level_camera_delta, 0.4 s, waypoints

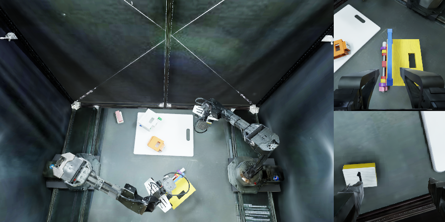R 252 1163 490, 0 100 1, -93 0 37, 58. L 24 1052 82, 46 80 38, 63 1 -78, 38. Camera 1254, 2 91 42, 100 -3 0

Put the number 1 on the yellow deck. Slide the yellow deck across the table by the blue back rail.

R554517520500495501501 L502494500499500498501
